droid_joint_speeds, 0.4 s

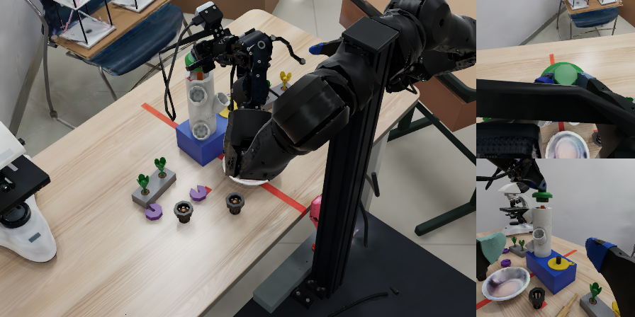R joints -18 53 -24 70 19 26 82, 230 -197 229, 69 69 24, 71 -71 1, 90. L joints -35 -4 40 106 0 38 73, 390 8 299, 84 -12 -52, -13 -99 2, 24. Camera -372 735 1126, 45 -50 -74, -74 -67 0

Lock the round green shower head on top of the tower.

[0.00, 0.00, 0.00, 0.00, 0.00, 0.00, 0.00, 0.10, 0.05, 0.00, -0.01, -0.02, -0.02, -0.01, -0.08, 1.00]
